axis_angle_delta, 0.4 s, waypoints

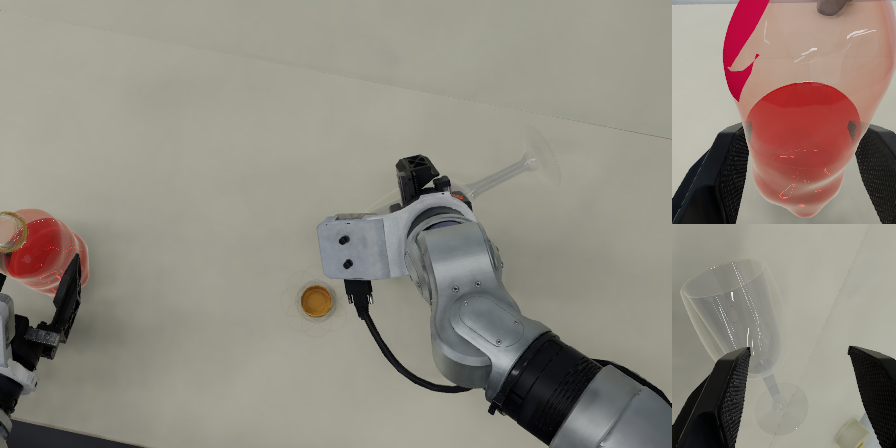R 390 -53 103, 51 20 -83, 75 37 55, 57. L 264 250 94, 98 1 -21, 1 -100 -1, 55. Camera 150 -38 847, 26 6 -96, 23 -97 0

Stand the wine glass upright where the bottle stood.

right position: -0.7 -1.7 -2.6; rotation: -0.87 0.30 0.39 22.4; gripper: 8.2
left position: 0.0 0.0 0.0; rotation: -0.47 -0.87 0.10 0.1; gripper: 1.4
